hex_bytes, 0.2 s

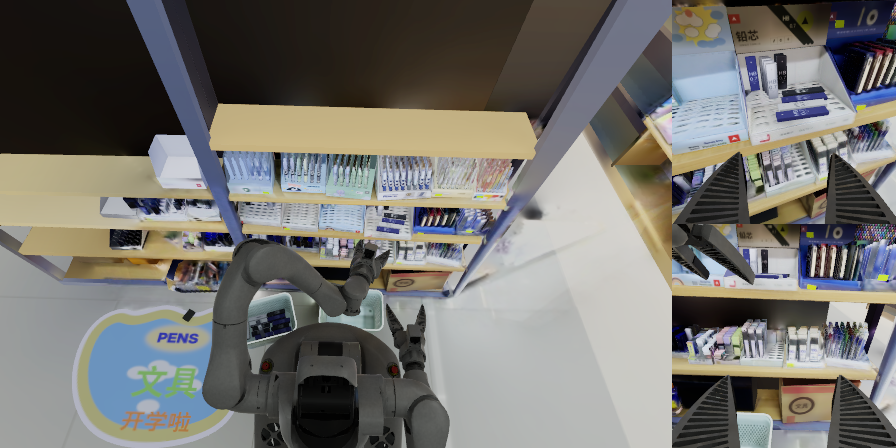R 268 1244 440, 4 37 93, 100 -4 -3, 116. L 156 1145 634, 29 54 79, 93 2 -36, 99. Camera 1783, 1 84 54, 100 -1 0

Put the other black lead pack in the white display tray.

8008008008008008000766CF71F8077C97A285E279
